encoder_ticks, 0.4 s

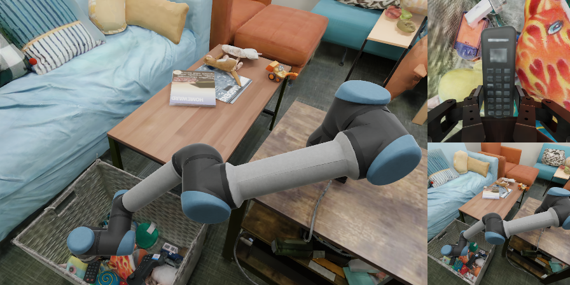R joints -143 22 24 -143 -101 97, 578 546 -362, 20 -8 -98, -86 -49 -14, 42. Camera 37 680 725, 33 -62 -71, -84 -54 7
420,2303,2322,417,904,3157,42

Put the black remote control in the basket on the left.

418,2299,2322,415,904,3155,58
